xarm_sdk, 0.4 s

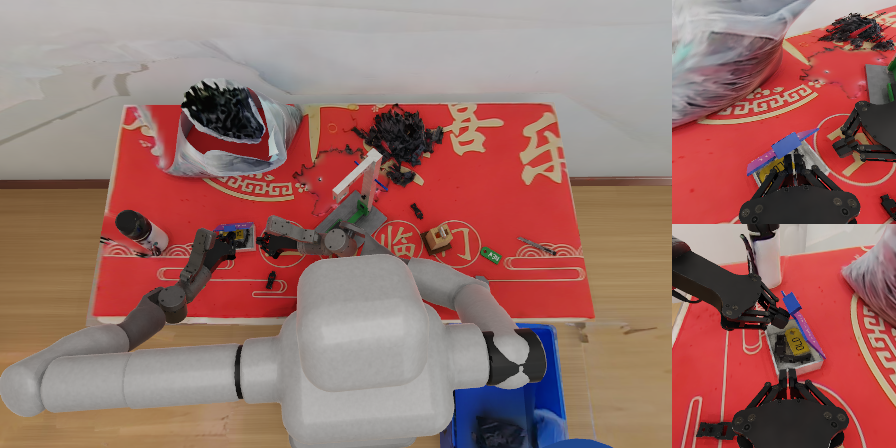R 341 242 61, 21 88 -42, 97 -22 1, 3. L 355 311 85, 79 -42 -45, -47 -88 1, 3. Camera 0 44 1200, 32 -1 -95, -5 -100 0
right.set_servo_cartesian([341.3, 241.9, 60.7, 178.4, -64.9, 78.6])
right.set_gripper_position(33)
left.set_servo_cartesian([355.2, 311.4, 85.3, 178.7, -63.1, -26.6])
left.set_gripper_position(37)

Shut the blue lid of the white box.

right.set_servo_cartesian([341.2, 242.0, 60.7, 178.4, -65.0, 78.6])
right.set_gripper_position(31)
left.set_servo_cartesian([361.3, 310.9, 89.4, 178.8, -63.2, -26.9])
left.set_gripper_position(36)
